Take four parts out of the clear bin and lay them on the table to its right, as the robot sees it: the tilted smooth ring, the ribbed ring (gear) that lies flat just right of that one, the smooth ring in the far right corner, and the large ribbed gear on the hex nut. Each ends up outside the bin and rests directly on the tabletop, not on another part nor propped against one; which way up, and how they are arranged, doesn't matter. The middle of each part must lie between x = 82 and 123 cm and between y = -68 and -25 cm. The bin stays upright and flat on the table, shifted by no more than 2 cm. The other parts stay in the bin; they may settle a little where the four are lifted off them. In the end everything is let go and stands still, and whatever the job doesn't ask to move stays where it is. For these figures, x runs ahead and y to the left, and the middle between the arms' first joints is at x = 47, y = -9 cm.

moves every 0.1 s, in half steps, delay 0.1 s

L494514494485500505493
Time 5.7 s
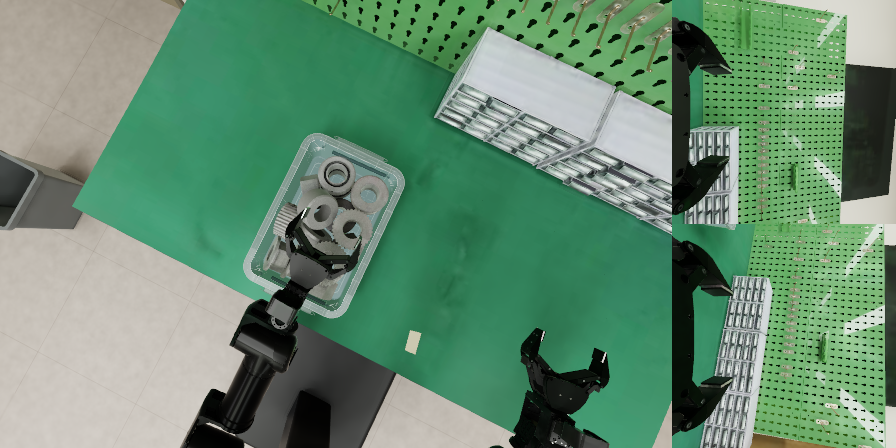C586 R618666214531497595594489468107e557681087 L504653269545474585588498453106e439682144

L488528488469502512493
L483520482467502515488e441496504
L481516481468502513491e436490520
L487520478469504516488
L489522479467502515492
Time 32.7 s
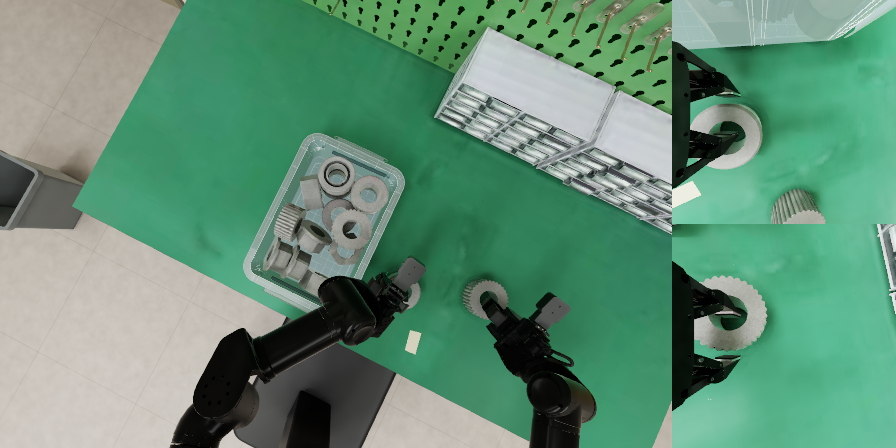C586 R613734213516594531580506441057e585646124 L541733227528594522580490441051e455649186

R476436485503496502500 L488406493
R464438485503494502500 L495390497
R458460493502492504500 L491400511502500497500
R458480500502490504500 L485416524503498495500
R461488502501492503500 L477432526
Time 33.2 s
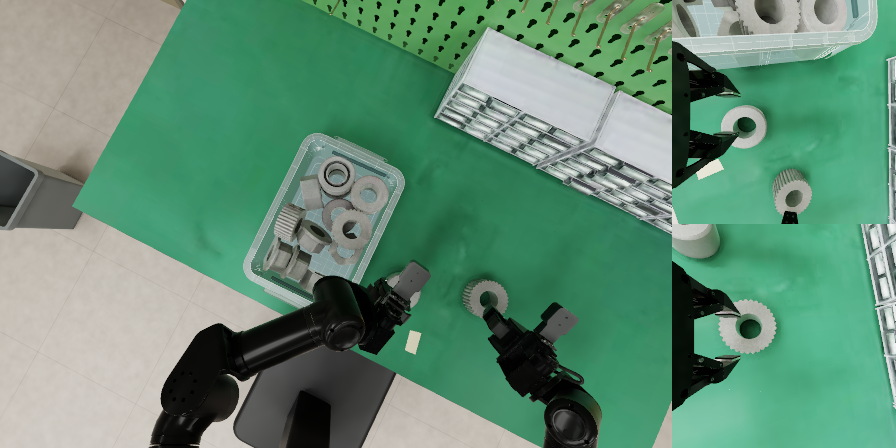C586 R606722210514593533583507444057e591650115 L537711227529593522581489442051e446646190

R453488504502490504500 L472448530502496497500
R446490507501488505500 L465462537503494495500
R442492507500488504500 L458478542502494497500
R441490508501488503500 L459486540502494497500
R435490510502488504500 L458492542502494497500e471500498
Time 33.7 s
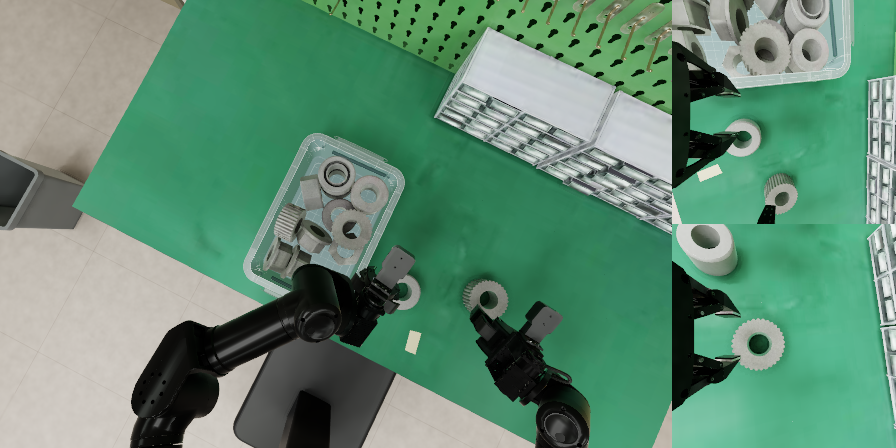C586 R596719211510593534587508451057e590652115 L528703235531592525583487445051e438643192

R436494508502488504500 L455498543502494497500
R436496508502488504500 L457502539500492496505
R438496506500488504500 L453504542500492496505
R436496505500488504500 L452502543500492496505
R436496508501488503500e477516507 L450504544501492498500
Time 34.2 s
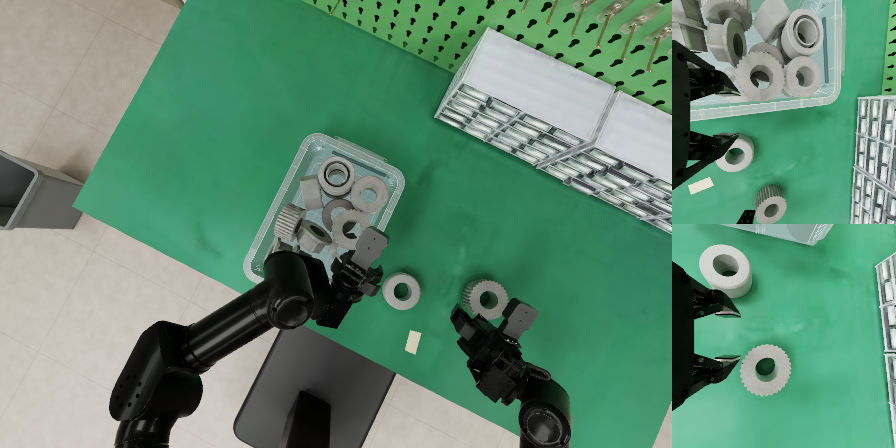C586 R583718212506593535591510459057e587654115 L518701245533590528584485449056e431642192

R435500507501488503500e477516507 L450504544501492498500
R435500507501490505500 L451504545502492497500
R439500507502490504500 L450504547502490497500
R438502506501490503500 L451504545501490498500
R438504506501490503500 L450506544499492497500
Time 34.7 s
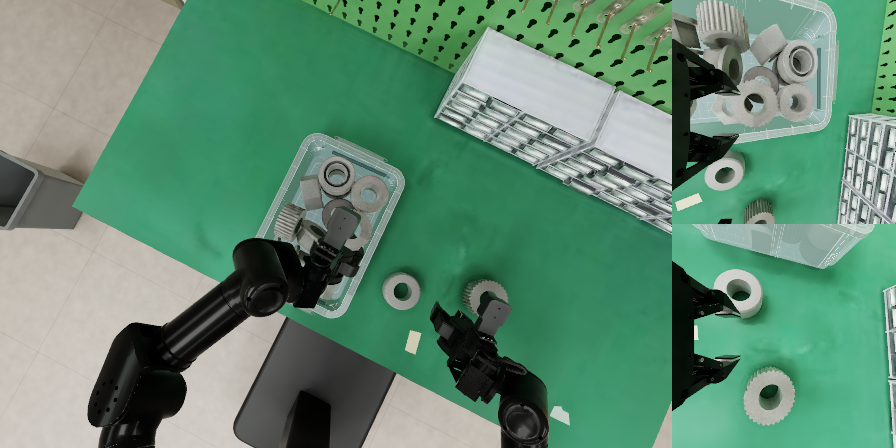C586 R570718213502593536594511466057e583656117 L507702255534589531587483453057e426640192

R438502506501490503500 L451506545500492496500
R457502504501494503500 L465504530501494498500
R461506507501494503500 L478514521
R463512508501494503500 L483522520500496500500
R461512507501494503500 L481526519
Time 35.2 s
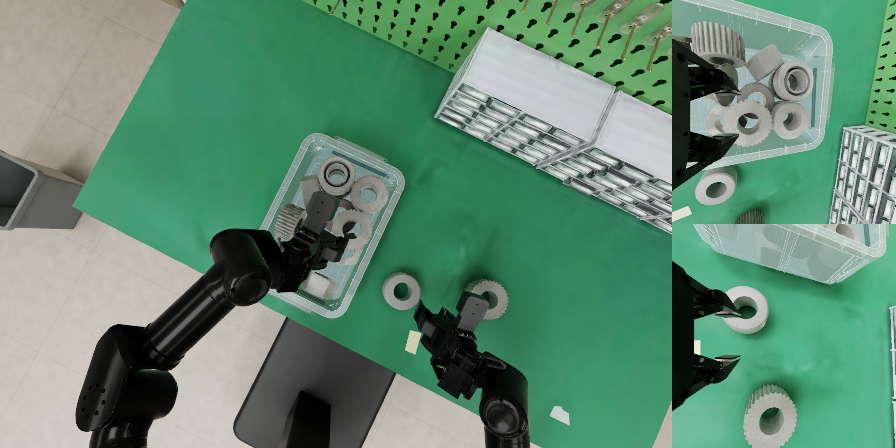C586 R560720215500593537595512472057e579658119 L500704263535588533588482456057e424639192

R474512508 L493526512
R481514507e502492508 L499526509
R485514505e504490509 L503522507
R492510505 L503518507
R492510505 L501518505
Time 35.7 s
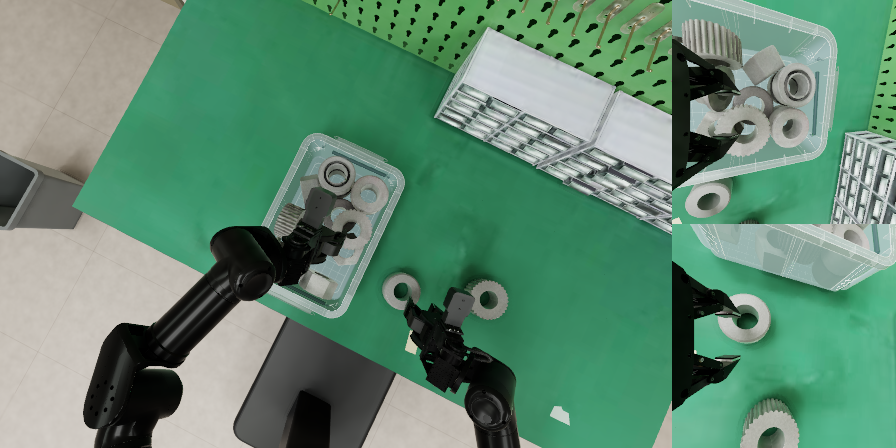C586 R557723216499593537595512472057e578657120 L500708264535588533588482457057e426639192

R490510505501498503500 L500518507
R486508508 L500518507
R490504505 L500512504
R491500504 L498508503
R492498502e504492505 L496504502
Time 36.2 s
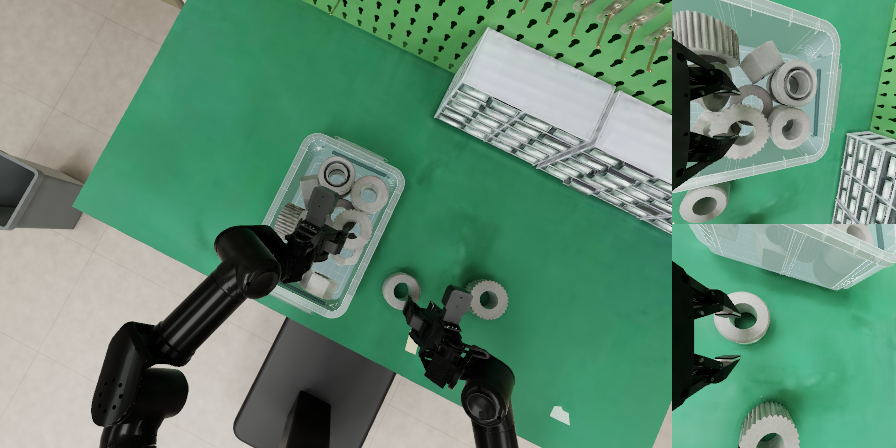C586 R557725217498593537595512473057e578657121 L501711265534588533588482457057e428640192

R492498502 L496504502
R495498501 L496504502
R495498501 L496504502
R495498501 L496504502
R495498501 L496504502
R495498501
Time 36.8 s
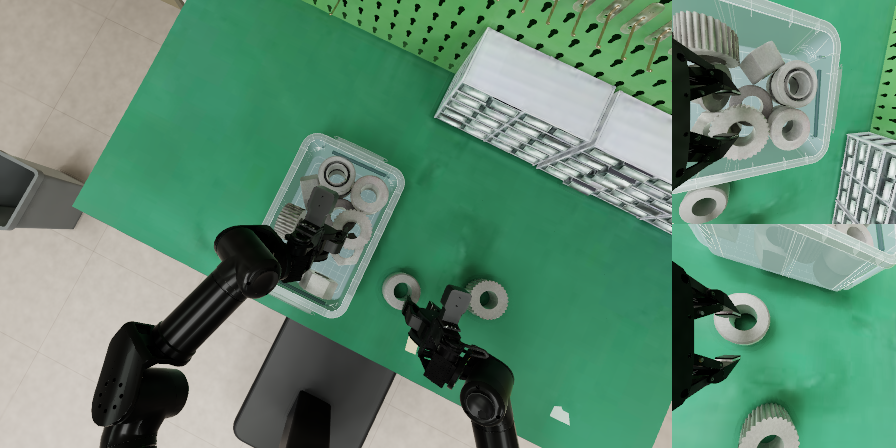C586 R556725217498593537595513473057e578656121 L500711265534588533589482457057e428640192

R496500500
R496500500
R496500500
R495498501
R495498501
R497498501
hold
R496500500
R497500501
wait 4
R499516506 L507518504
R499532509499500497500 L510532506501500498500
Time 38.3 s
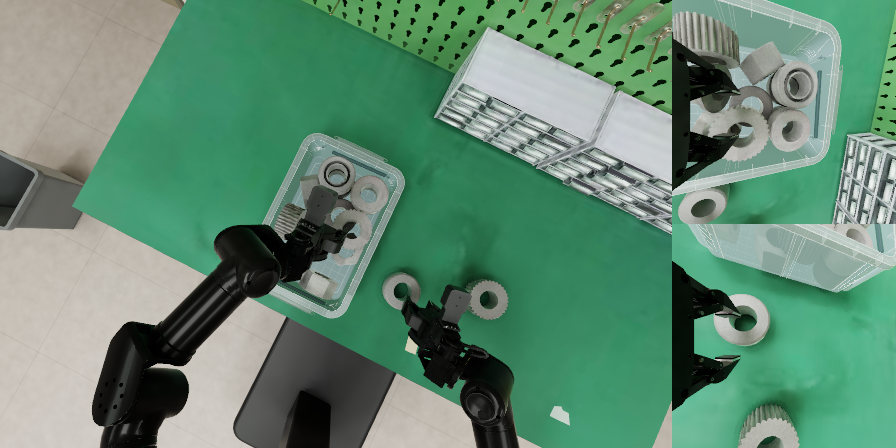C586 R556726217497593537595513473057e578656122 L501712266534588534589482457057e429640192

R501526505 L509528501
R496520507 L505526503
R498518511 L507524507
R498520508 L507522504
R499512506 L504512505
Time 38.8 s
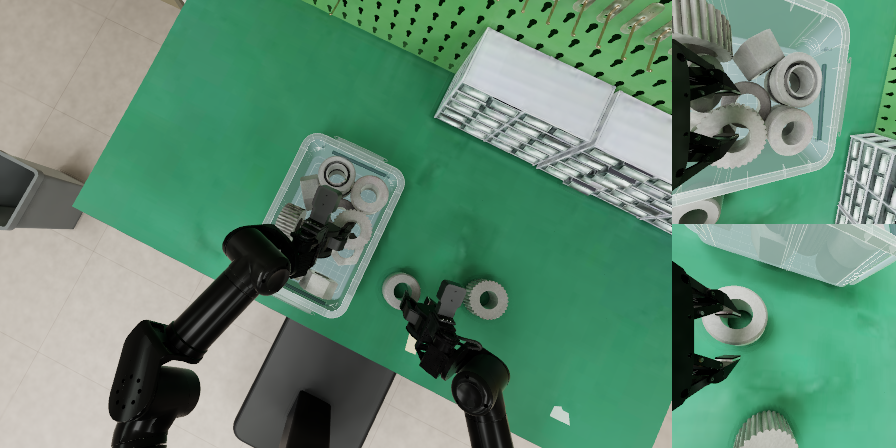C586 R556732219499593537596512473057e576655124 L503719267535587534588481457057e433641192

R500510504 L502512504
R497510505e502490508 L504512505
R497512505e501488510 L505514503
R501512505 L506512506
R504510505 L504510505
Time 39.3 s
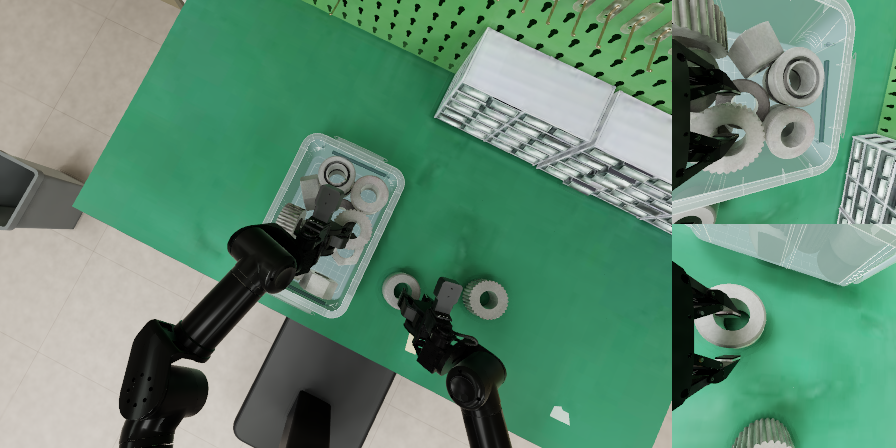C586 R556735220499593537596512473057e575654126 L504722268535587534588481457057e436642192

R498504503500500500460 L501504503500498500460
R499500502500500500460 L500502500500500500460
R499500502500500500460 L500500500500500500460
R498500499500500500467 L498500499500500500462
R498500499500500500467 L498502499500500500462
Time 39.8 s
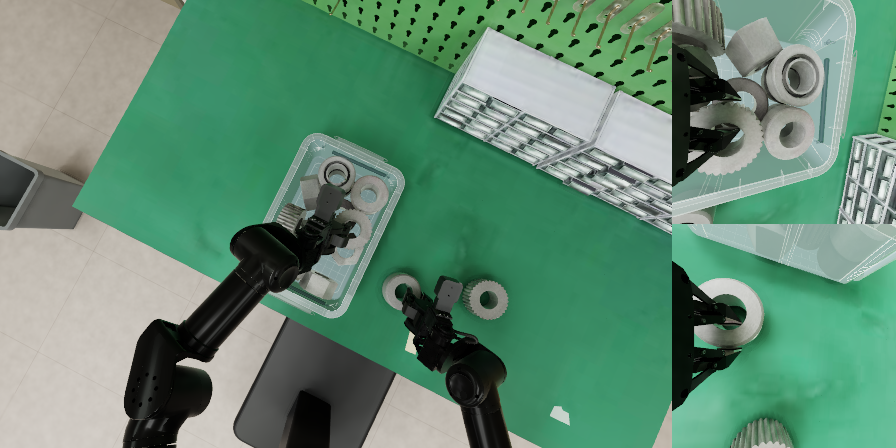C586 R556736221499593537596512473033e575654126 L505722269535587534588481457040e437641192

R498500499500500500467 L498500499500500500462
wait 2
R499472502 L496468500
R496444502 L494436499
R509420501 L500398504501504498490
R525414494 L504380505502506497490
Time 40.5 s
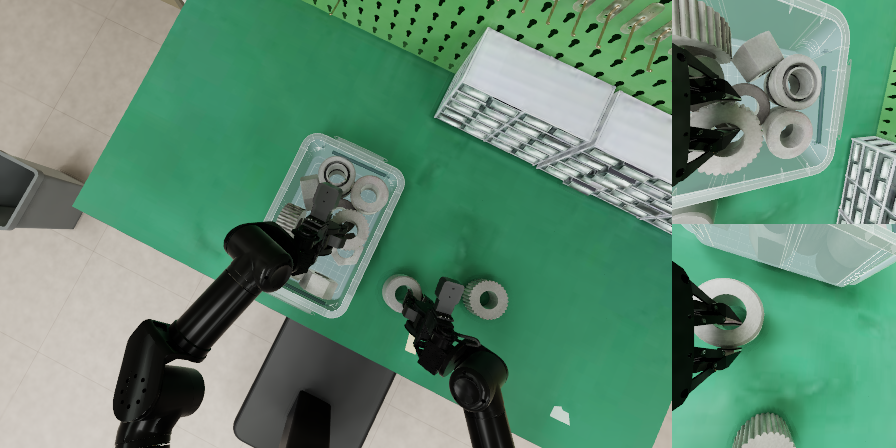C586 R556727220499593536596511473033e577653125 L502713268534589532589482457040e433639193

R541436487501500498490 L511392493504506498490
R543456484 L521414478504506498490
R528478489 L522450476502506497490
R531490488 L527474472502506497490
R536496480 L530490459501506498490
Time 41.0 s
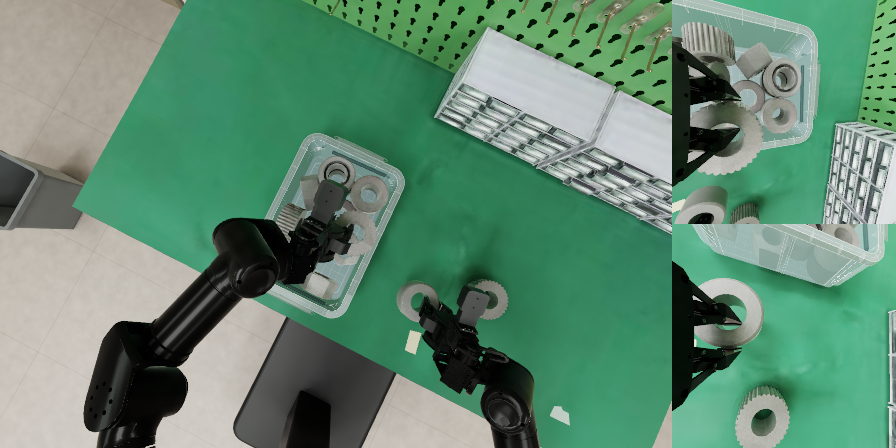C586 R564718216500593536596511474033e585651121 L505696265536588533587482454040e429635194

R548496475 L541494448501510498490
R546498474498500499490 L541496448501510498490
R545498476 L539498449501508498490e505528489
R544496478 L539498449501508498490e507528488
R547496477 L542498446499510497490
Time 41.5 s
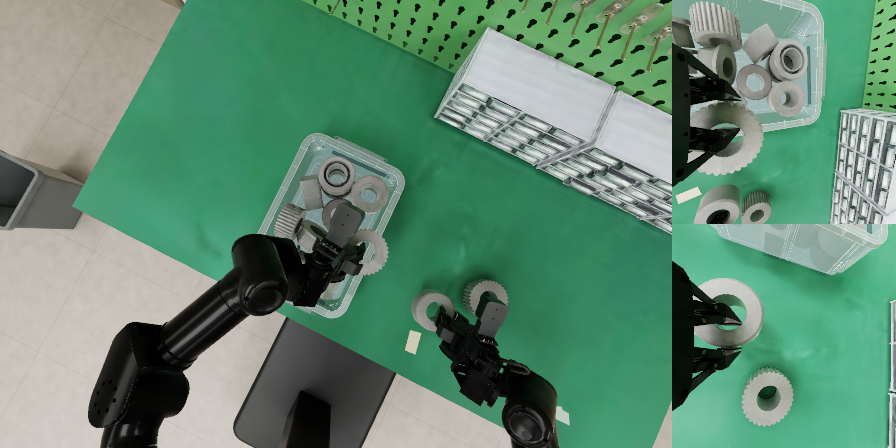C586 R575718210500594535596510474033e591650115 L513696252538587531584482449040e428640192

R545498476 L542498446499510497490
R545498476498500499490 L541496448501508498490
R544498478 L541498448501508498490
R545496480 L542498446499508497490
R545494480 L541498445499510497490
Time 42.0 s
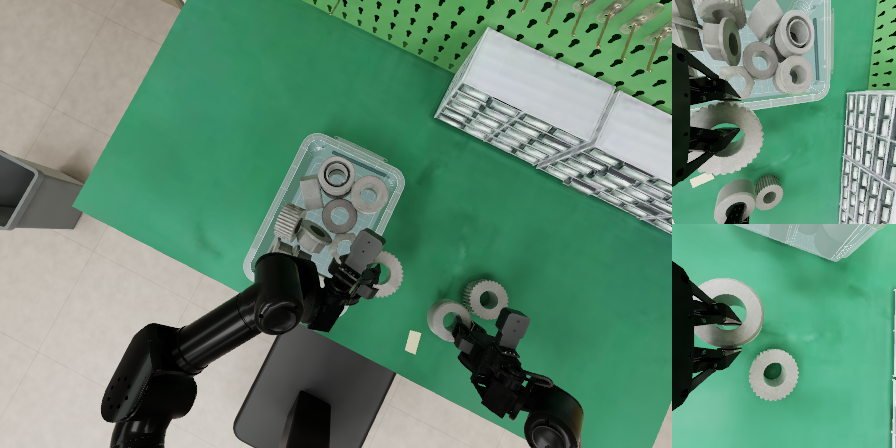C586 R585718204500594534596509474033e596648110 L522697241540587528581481444040e430644190

R543496479501500498490 L541498445501510498490
R543496479 L540498447500508500490
R541498478499502497490 L541498445500508500490
R541498478 L541498445501510498490
R539500479 L541500445501510498490
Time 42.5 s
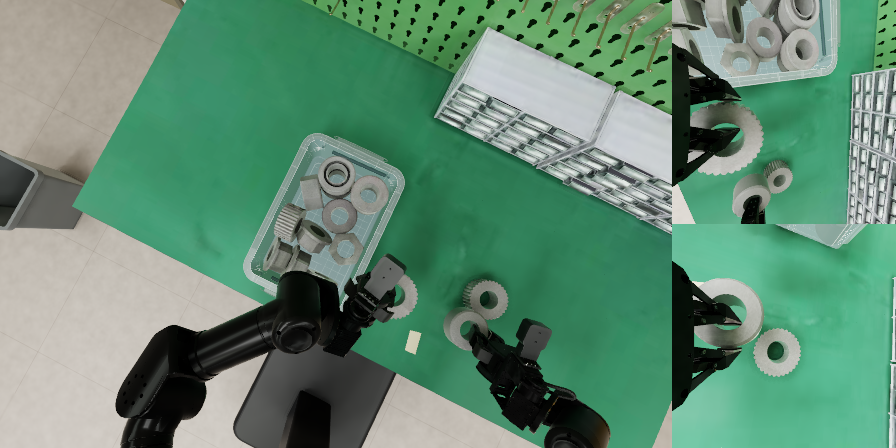C586 R595718199502594534596508473033e600645105 L531697229542587526577481439040e433648189

R540500480 L539500444501510498490
R540500480 L539498444499508497490
R539500479 L539498444499508497490
R538502481498500499490 L539500444501510498490
R536504480 L539502444500510500490
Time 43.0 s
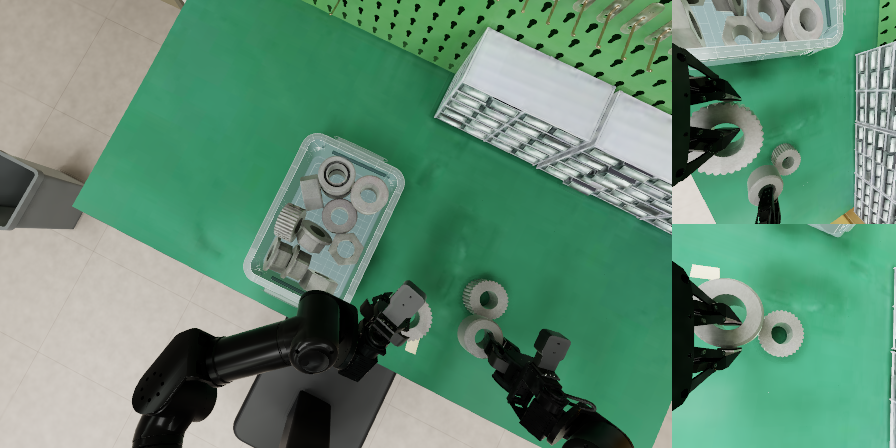C586 R605718194502594534596508473033e603643101 L540698217544587523573481434040e437651187

R537506482 L538506446500508500490
R538506481 L538508446499508497490e527524483
R536508480 L536512445501508498490e526526481
R535508481 L536512445499508497490
R535508481e502502492 L537514447499506497490
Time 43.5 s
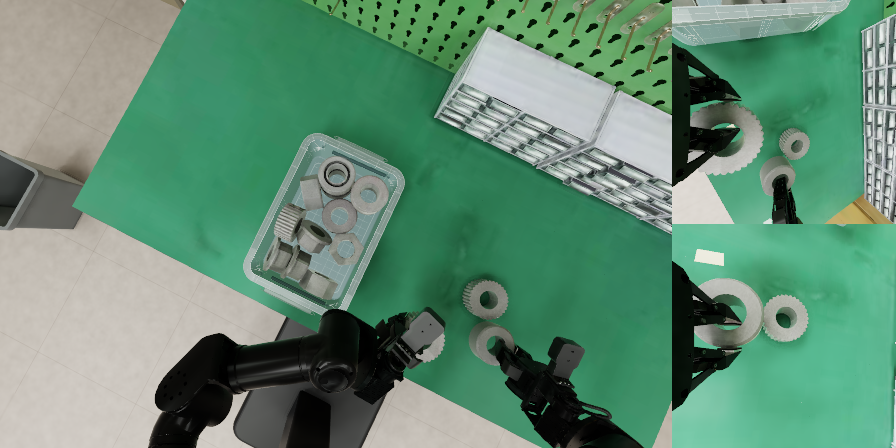C586 R613720189502594534596508473033e605642097 L548701205545587521569481430040e443656183

R534508483499500497490 L534518448500506500490
R531510484 L534522448500506500490
R529510483 L533524450501506498490
R532512482 L529530452498506499490
R531512484 L528534451498506499490
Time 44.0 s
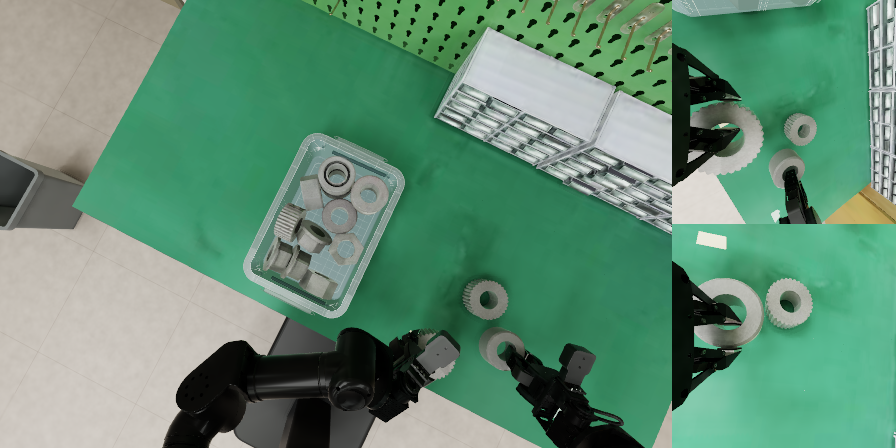C586 R620722185503594534596507474033e606641095 L556707194547586519566481427040e449660179

R531512484 L526536457
R530510486 L525540459497504501490
R530510486 L525542459e520506491
R528510484 L523542462e517504492
R527512486 L521542461502504501490
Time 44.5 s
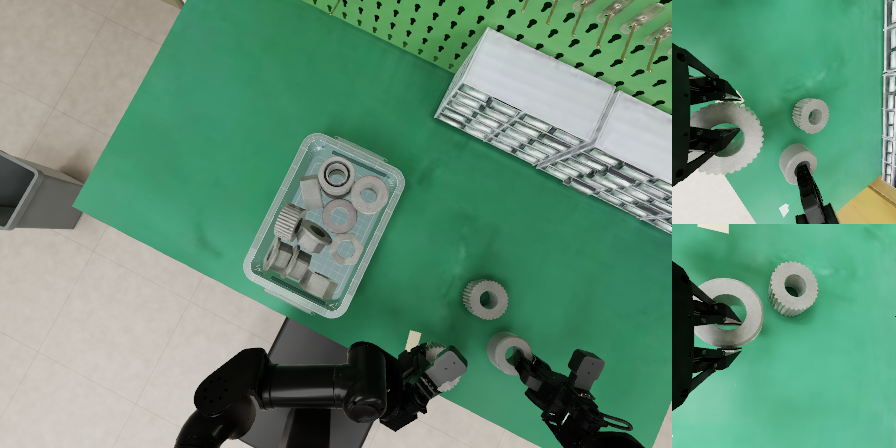C586 R627725182502594534596507474033e607640093 L562716184548586518564480426040e454663175

R527514486498502499490 L524540461
R523518489 L522542460
R520520491 L522544460497504501490
R514520492 L518544467
R508520495 L513540475
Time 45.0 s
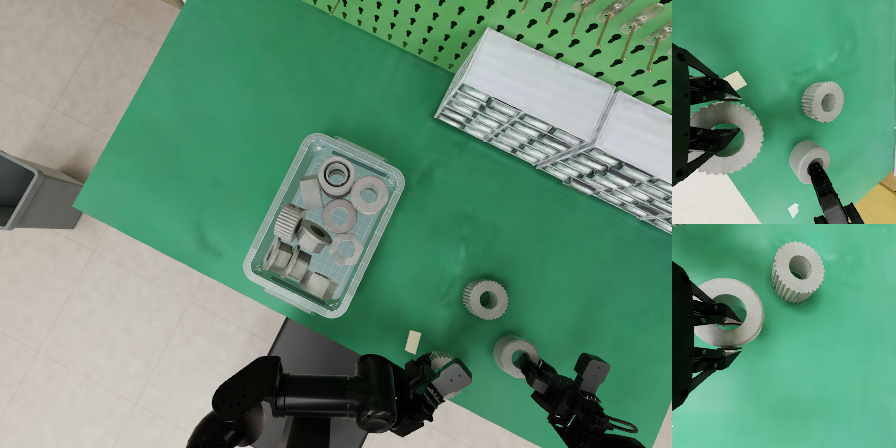C586 R632730179504594533596506473033e607640093 L568726176548586517562480424040e458665172

R504518498 L509534482
R501512498 L505520489e507494504
R500510500 L503516495e504490509
R499510502 L502516501
R497512501 L499518502
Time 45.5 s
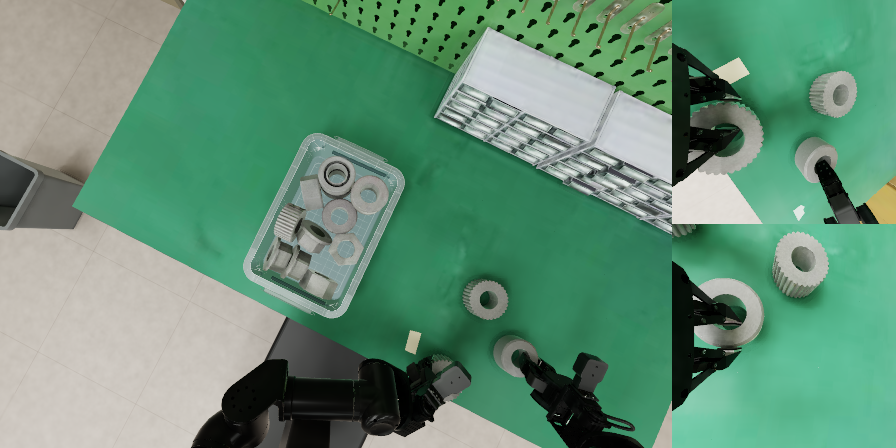C586 R633733178504594533596506473033e607641094 L569732173548586516562480424040e461665170

R497510501 L501516498
R499510502 L502514497
R499510502 L502516497
R497508501 L502516497
R497504501500500500519 L502510497500500500519
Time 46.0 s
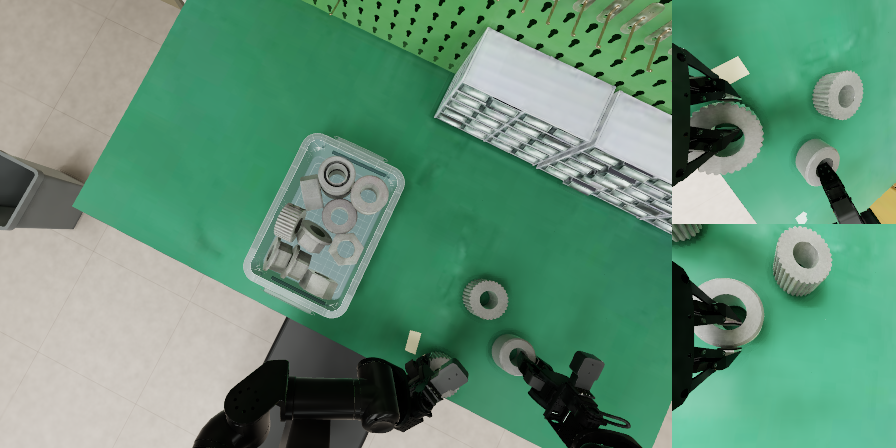C586 R633735178504594533596506473033e606642094 L569736173548586517562480424040e461665170

R499502502500500500519 L502502497500500500519e501492510
R499502502500500500517 L499502497500500500517e501492510
R499502502500500500506 L498500503502502501506
hold
hold
